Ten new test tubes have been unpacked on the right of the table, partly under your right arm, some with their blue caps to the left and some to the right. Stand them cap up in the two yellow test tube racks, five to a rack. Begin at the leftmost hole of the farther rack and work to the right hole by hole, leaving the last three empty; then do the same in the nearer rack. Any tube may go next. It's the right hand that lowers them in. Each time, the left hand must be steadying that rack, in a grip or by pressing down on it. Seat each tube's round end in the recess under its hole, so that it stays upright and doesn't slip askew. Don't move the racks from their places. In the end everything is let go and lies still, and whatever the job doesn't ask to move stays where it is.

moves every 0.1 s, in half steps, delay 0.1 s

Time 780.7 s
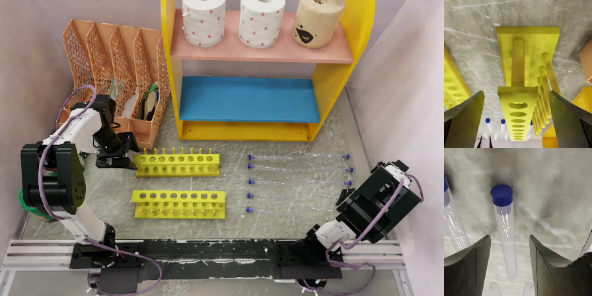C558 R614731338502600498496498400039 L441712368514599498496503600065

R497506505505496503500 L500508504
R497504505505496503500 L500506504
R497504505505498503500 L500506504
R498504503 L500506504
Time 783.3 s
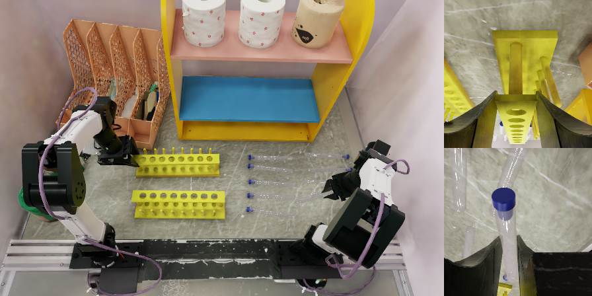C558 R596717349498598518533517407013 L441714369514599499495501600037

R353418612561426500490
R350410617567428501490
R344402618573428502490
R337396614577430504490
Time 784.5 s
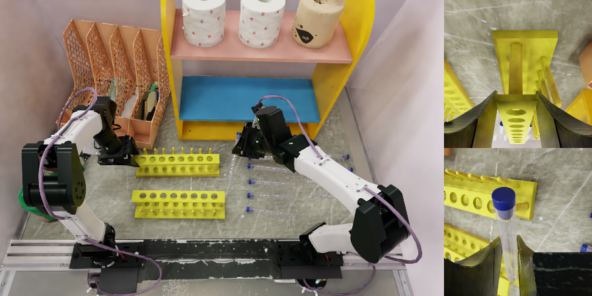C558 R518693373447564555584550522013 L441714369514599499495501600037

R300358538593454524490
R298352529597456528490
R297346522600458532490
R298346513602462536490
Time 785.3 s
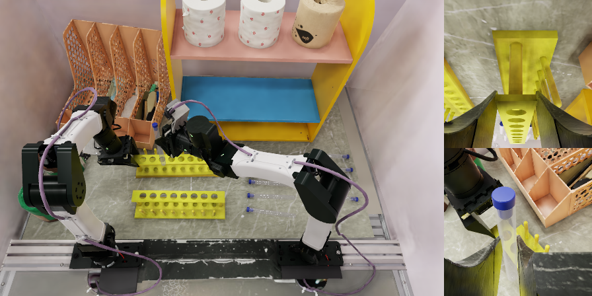C558 R459680372414519548551518584013 L441714369514599499495501600037

R407428495559476526490
R450454498537484520490
R473468498522490513490
R484456500514494515490
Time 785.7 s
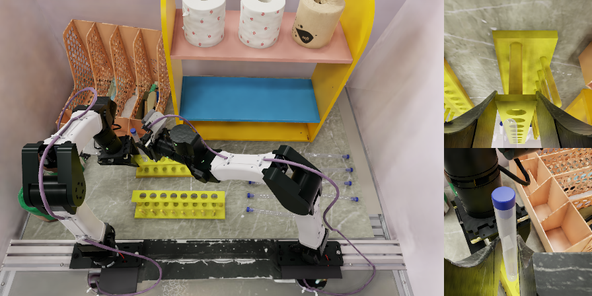C558 R447683371409508541542502591013 L441714369514599499495501600037

R487452499512496514490
R488452497511496516490
R488450497511496516490
R488450500510496515490
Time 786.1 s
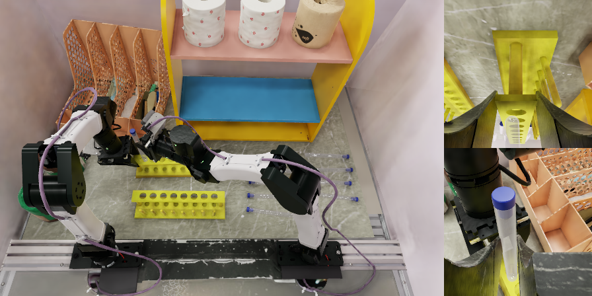C558 R446684371409508541541501591013 L441714369514599499495501600037

R490452501511496513490
R491454499511496513490
R491458499509496512490
R491466499506498509490
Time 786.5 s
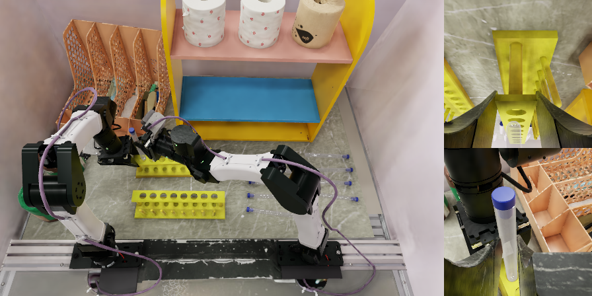C558 R446681371409504540540500592013 L441714369514599499495501600037

R495476501503498507490
R497486501
hold
R501506498
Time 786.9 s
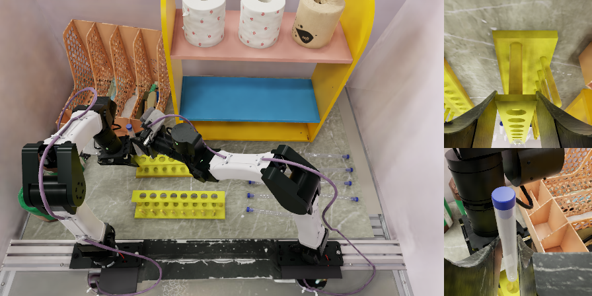C558 R444677371408499539539499592013 L441714369514599499495501600037

R503506499
R502506501
R503506499
R502506501
R503506499
R503506499
R503506499
R502506501
R502516501
R503526502
R504534500
R504542500
R507542500
R504536500
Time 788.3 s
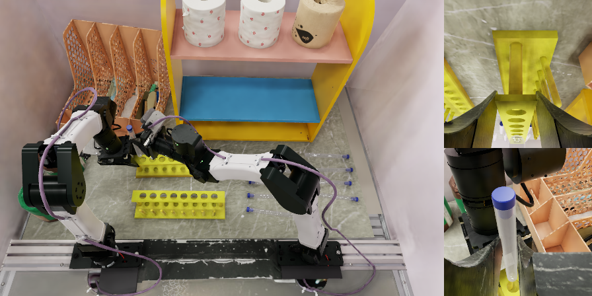C558 R445679371408499539539499592013 L441714369514599499495501600037

R504524500
R504516500
R504516500
R504516500
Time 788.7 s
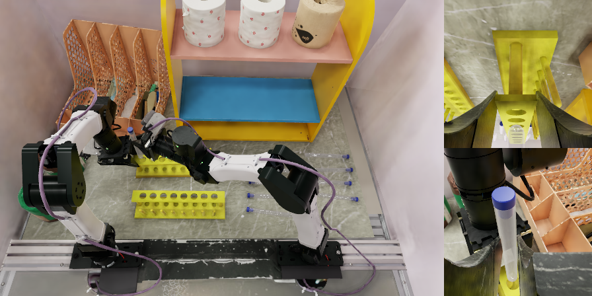C558 R445680371408499539539499592013 L441714369514599499495501600037

R503524502499502497490
R501526503498502496490
R498530503
R496532502498500496490
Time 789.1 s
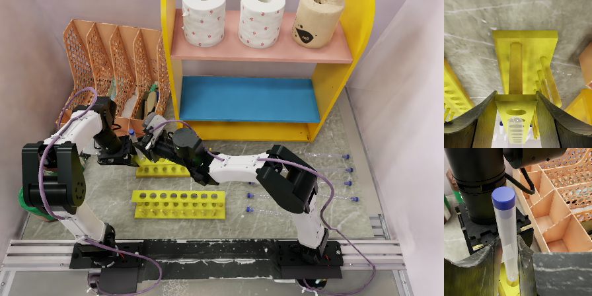C558 R445683370408500539539499592013 L441714369514599499495501600037

R499540502
R500548500502500501490
R503562499
R503568499504502505490
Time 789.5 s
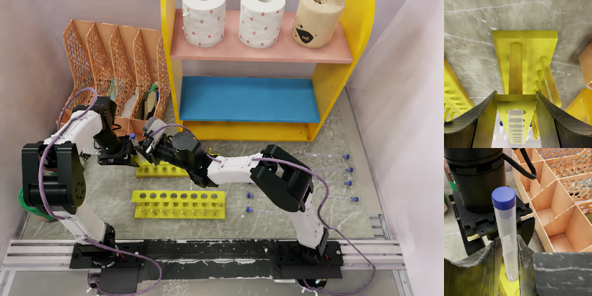C558 R445690371408502539539499592013 L441714369514599499495501600037

R502566501504502505490
R502556501503500507490
R500534500503500507490
R501522498502500504490
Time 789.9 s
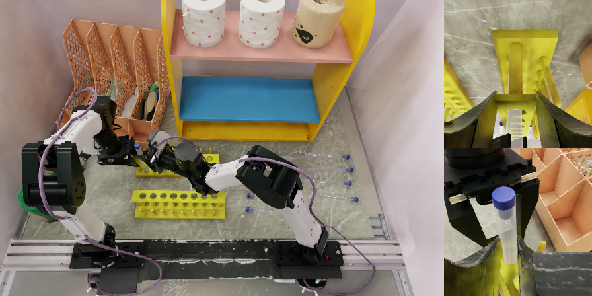C558 R445702370408502539539499592013 L441714369514599499495501600037

R503516499
R503512499
R503510499
R503510499
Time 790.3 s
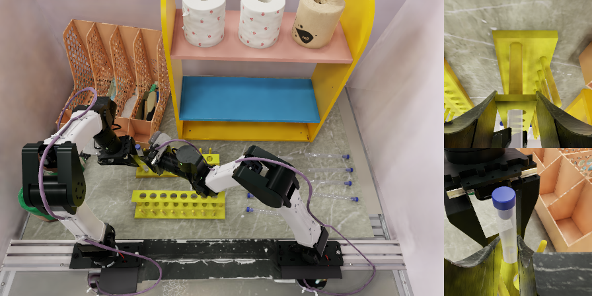C558 R445703370408499539539499592013 L441714369514599499495501600037

R503510499
R501510498
R500510500
R500510500
R501510498
R500510500
R500510500
R500510500
R500510500
R500508500499500497526
R501508498498500496526
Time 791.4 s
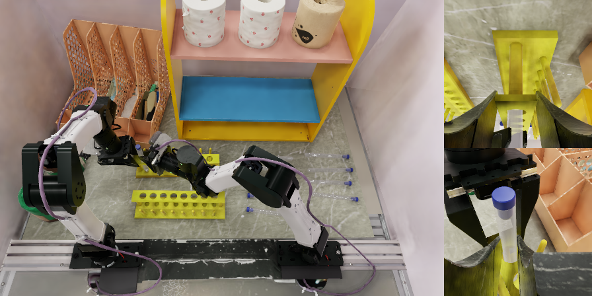C558 R445703370408499539539499592014 L441714369514599499495501600037

R510506495497500493523
R520488491499500495500
R551476477495498485500
R583478464492496471500
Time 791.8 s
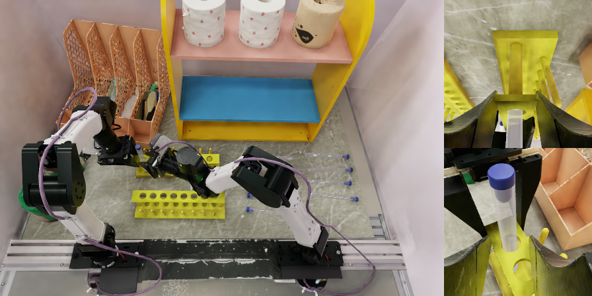C558 R447707370408504539539499592038 L441714369514599499495501600037

R623488451484492448500
R646498448482490433500
R661494450483488427500
R665488448485488428500
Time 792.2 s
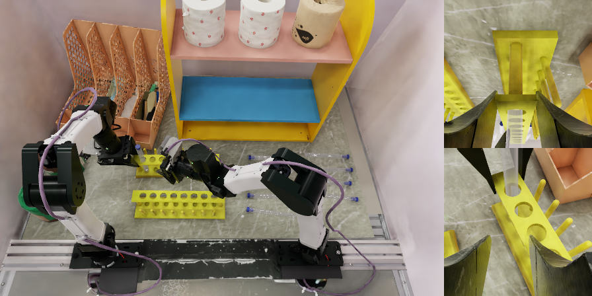C558 R464707363411529536537498593038 L441714369514599499495501600037

R668480443488486432500
R672482436487484433500
R681484429485482435500
R687484426484482437500
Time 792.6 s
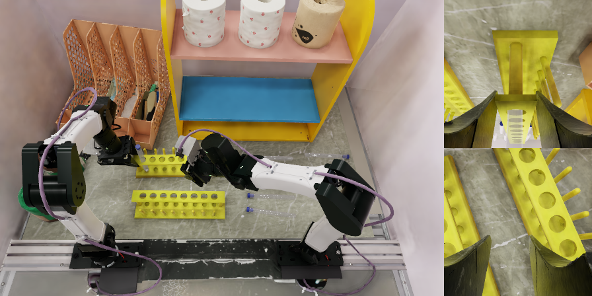C558 R487703356423557529531493595038 L441714369514599499495501600037

R687488424484482437500
R683488421483480439500
R671506426484478437500
R663518435483478436500
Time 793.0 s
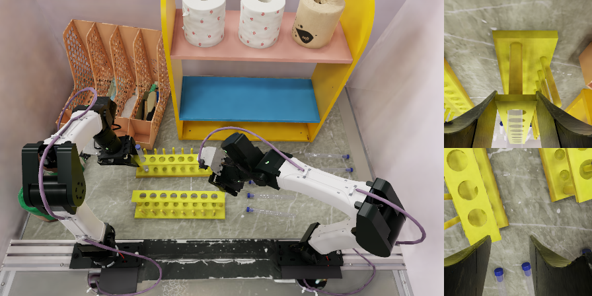C558 R514704346444581518522494597038 L441714369514599499495501600037

R633538450484480441500
R612552462485484447500
R573562476492486460500
R548572482494490468500
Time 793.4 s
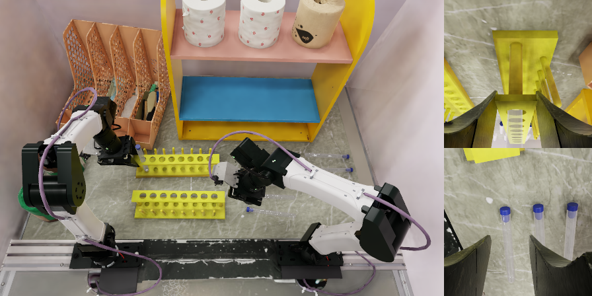C558 R533711338468595506513498599038 L441714369514599499495501600037

R530558490495494481500
R512540496500496493500
R498516503
R493502508507496504500
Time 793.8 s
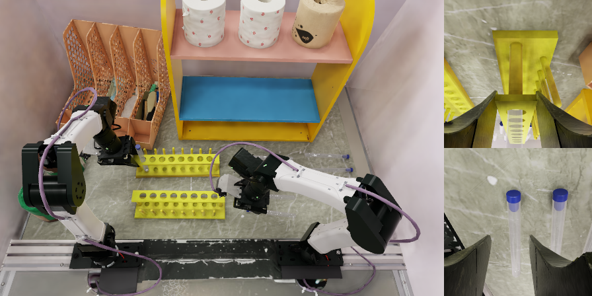C558 R539721334481598499511503599038 L441714369514599499495501600037

R491494511507496504500
R493494508505496503500
R494494506505496503500
R494494506505498503500
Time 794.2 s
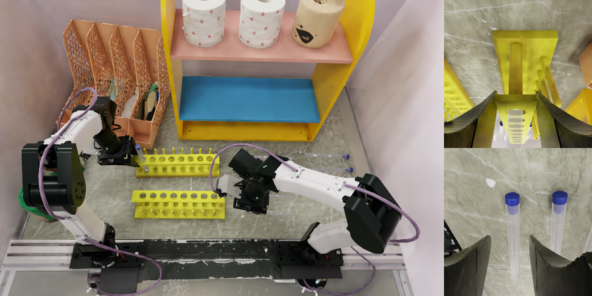C558 R539722335481598499511503599038 L441714369514599499495501600037

R494494506505498503500
R495494504
R496494502
R496494502
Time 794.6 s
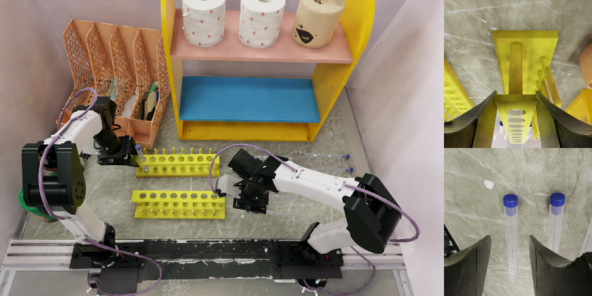C558 R539722335481598500510501599038 L441714369514599499495501600037

R497494501
R499494502
R499496502
hold
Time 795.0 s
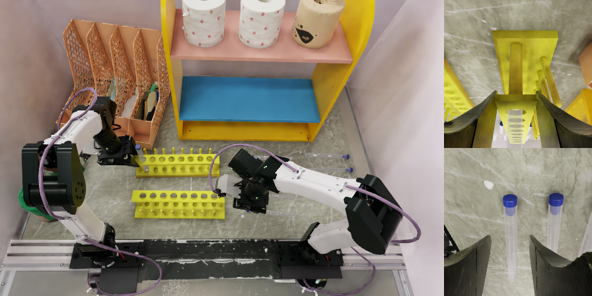C558 R539721335480598501510501600038 L441714369514599499495501600037

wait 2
R492510505501502503500
R488522509503502507500
R486536508502504504500
R492550502
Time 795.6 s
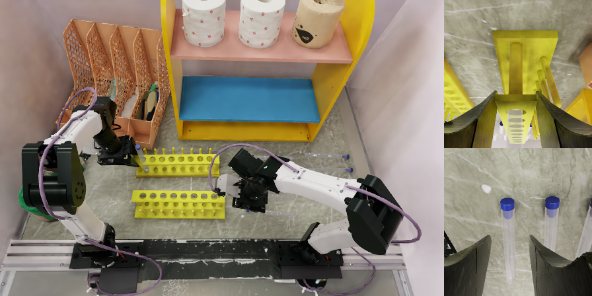C558 R537722336478597503510499600038 L441714369514599499495501600037

R499554497
R503552495497504498500
R506540494495504497500
R504530493495504497500
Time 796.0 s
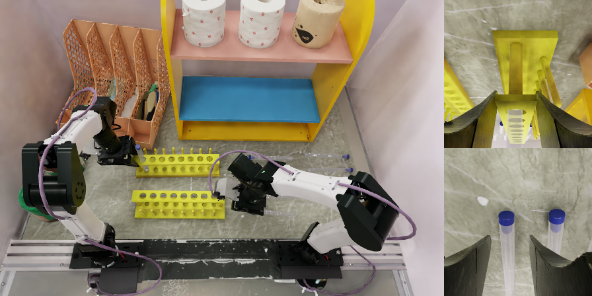C558 R537728336478597503509499600038 L441714369514599499495501600037

R506522494496504495500
R507518492495504497500
R507516492495504497500
R508514491496504495500
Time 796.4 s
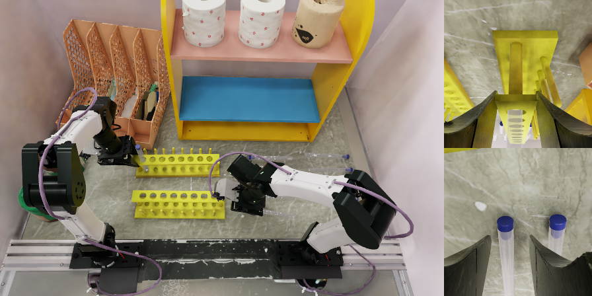C558 R537729336478597503509499600038 L441714369514599499495501600037

R508514491496504495500
R508514491496504495500
R508514491495504497500
R506508494
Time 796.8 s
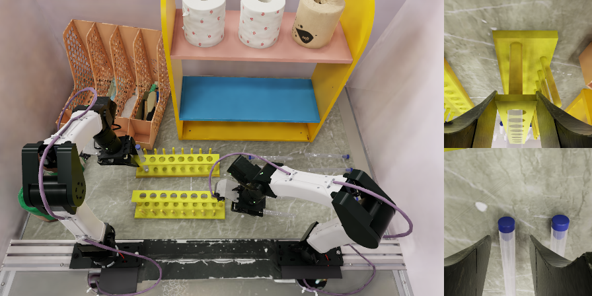C558 R538730336479598502510500599038 L441714369514599499495501600037

hold
hold
hold
R497500501500500500462
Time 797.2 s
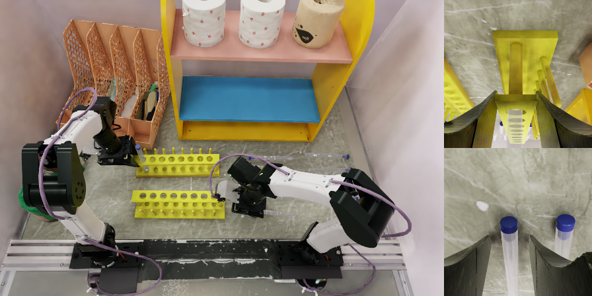C558 R538731335480598501511501599038 L441714369514599499495501600037

R497500501500498500462
R497500501500498500475
R499498502500500500488
R499498502500500500488
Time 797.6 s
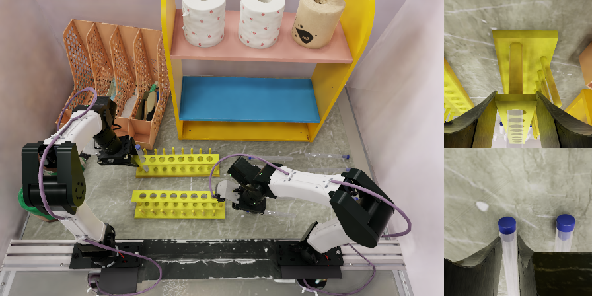C558 R538731335480598501511501599013 L441714369514599499495501600037

R497498501500498500488
R503486495497498498490
R512474488494498494490
R501438498500502504490
R486402512506504518490
R445358548525510548490
R414330577539514570490
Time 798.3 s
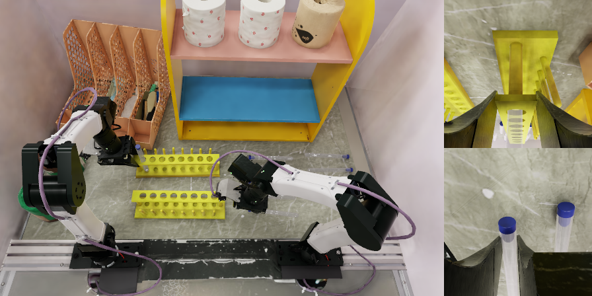C558 R538725335478598502512501599013 L441714369514599499495501600037

R391322591545518581490
R375322595544518585490
R355328590539516587490
R343328585538514588490
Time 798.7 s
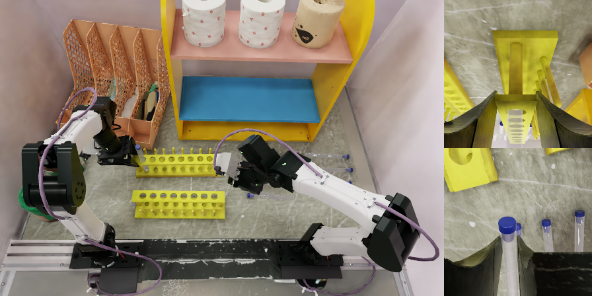C558 R527705345451585521520488597013 L441714369514599499495501600037

R331324578533510588490
R323322573532506590490
R315324563528502592490
R315324559526502595490
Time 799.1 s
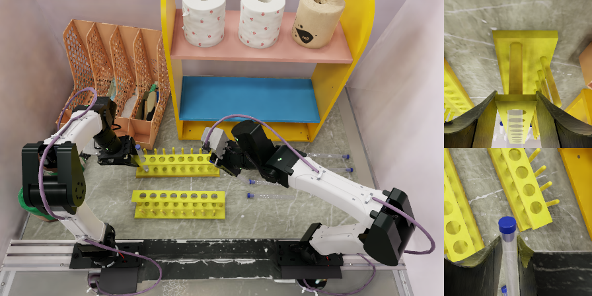C558 R503686357426557536532483593013 L441714369514599499495501600037

R318316554526500600490
R322306551527500605490
R336314548528500608490
R353324542530500609490
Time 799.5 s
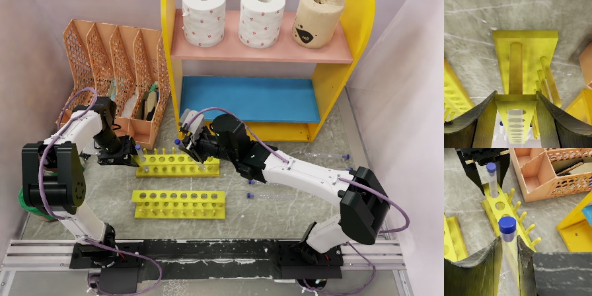C558 R477674364411525538537490592013 L441714369514599499495501600037

R382356536527500598490
R407380530524502587490
R443414521520502568490
R467438515517504553490
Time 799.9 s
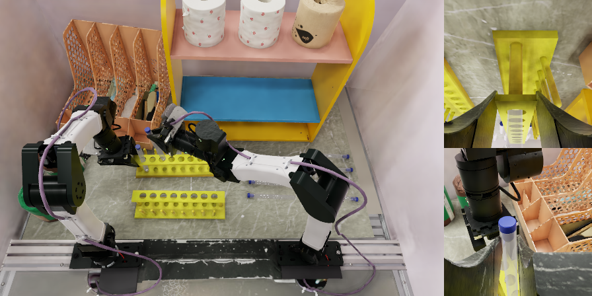C558 R457670370408494538538497593013 L441714369514599499495501600037

R486464508511504532490
R496484507506504518490
R501484503503504511490
R503482502503504511490
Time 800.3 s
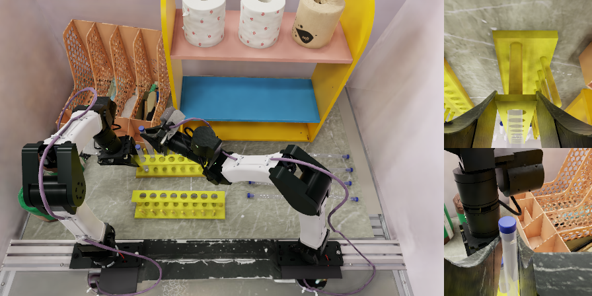C558 R453671371409484538538498592013 L441714369514599499495501600037

R504478500503504511490
R504478500503504511490
R504480500504504509490
R504482500502504508490
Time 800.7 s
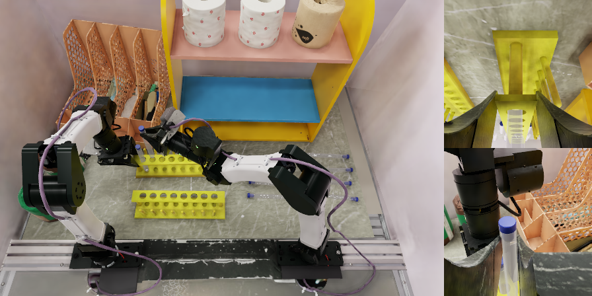C558 R453671371409483538539499592013 L441714369514599499495501600037

R504484500502502508490
R503488499
R502492501
R502496501
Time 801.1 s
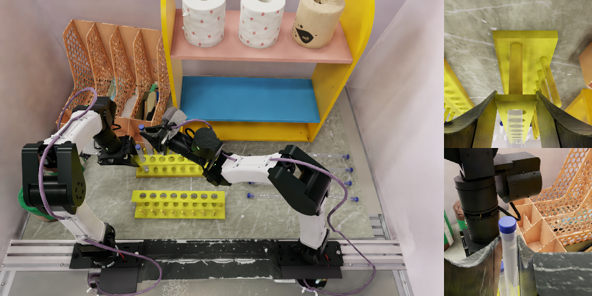C558 R454669371410479539540499592013 L441714369514599499495501600037

hold
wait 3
R500510500
R502518501
R503528499
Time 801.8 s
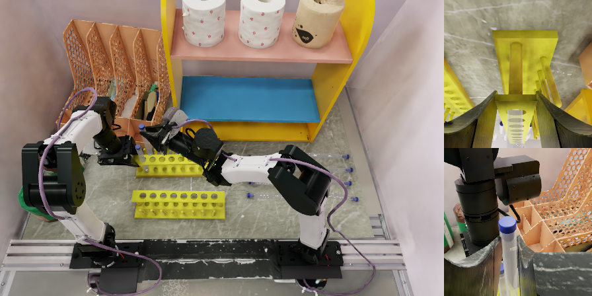C558 R454668371410478539540499592013 L441714369514599499495501600037

R503532499
R500524500
R500510500
R498496499
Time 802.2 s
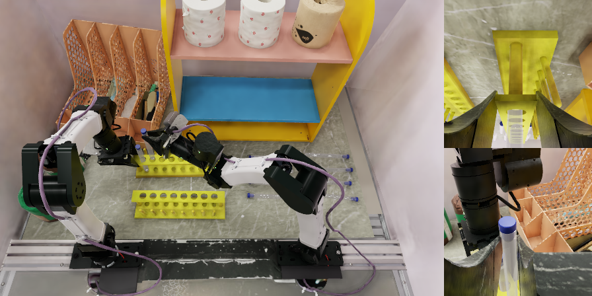C558 R454674371410480539540499592013 L441714369514599499495501600037

R500492500
R500494500
R500496500
R497504501501500498490
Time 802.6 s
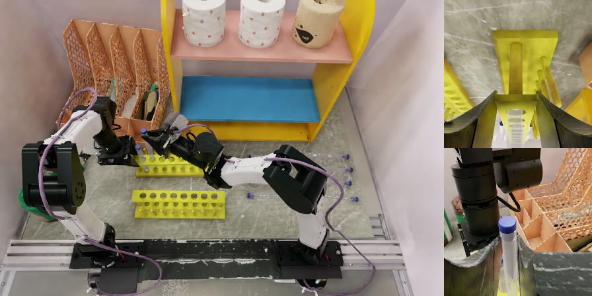C558 R454673371410479539540499592013 L441714369514599499495501600037

R497512501
R493524503498500496490
R492532505
R496542502
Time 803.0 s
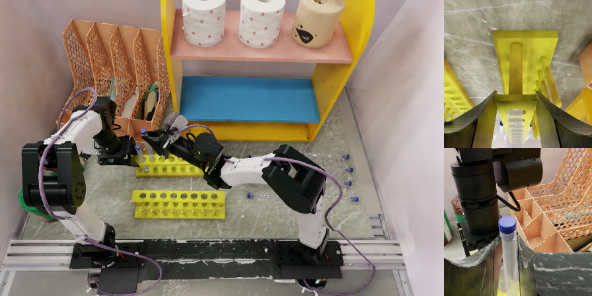C558 R454675371410480539540499592013 L441714369514599499495501600037

R500546500502500501490
R504556498
R504564498504500505490
R503564499504500505490
